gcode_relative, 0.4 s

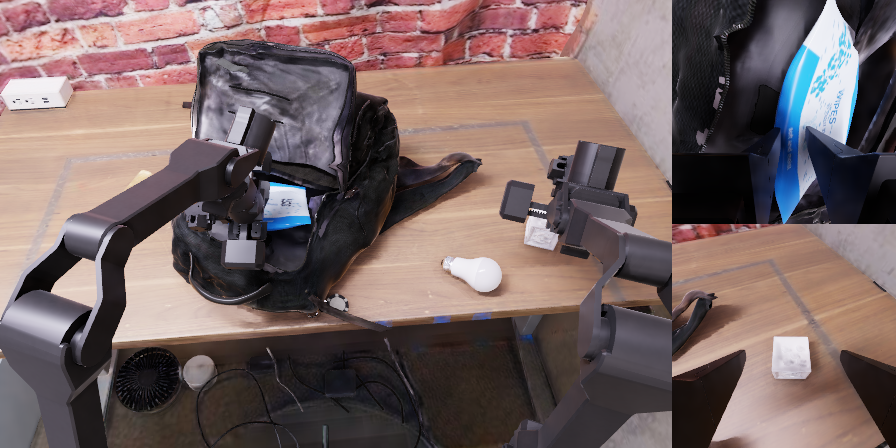R 410 -431 116, 70 -30 -65, -40 -91 -1, 86. L 438 68 116, 44 -6 -90, 89 -13 45, 21. Camera -120 -25 739, 65 -4 -76, -9 -100 -2

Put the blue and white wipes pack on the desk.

T1 G91 G1 X0.1 Y0.6 Z0.1 A0.0 B0.0 C0.0 S85.6
T2 G91 G1 X-11.1 Y6.2 Z16.4 A-0.2 B-1.3 C0.0 S13.5
